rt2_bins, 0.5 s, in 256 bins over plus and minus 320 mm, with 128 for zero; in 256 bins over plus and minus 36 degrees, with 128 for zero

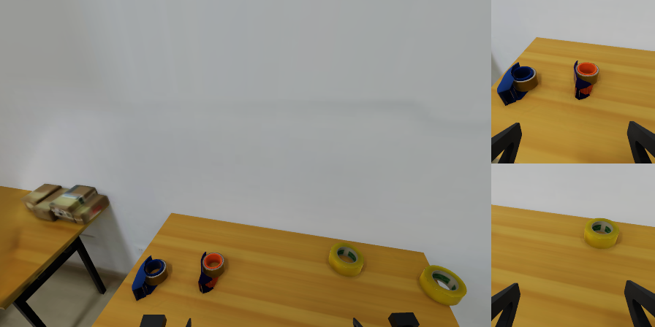R 450 -243 267, 94 2 -34, 2 -100 0, 89. L 451 246 263, 94 -1 -34, -1 -100 1, 89. Base. Head 0 31. Camera 150 62 890, 86 0 -51, 0 -100 -1

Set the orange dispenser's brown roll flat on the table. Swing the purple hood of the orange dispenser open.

0 128 128 128 128 128 128 2 128 128 128 128 128 128 2 138 128 133 128 128
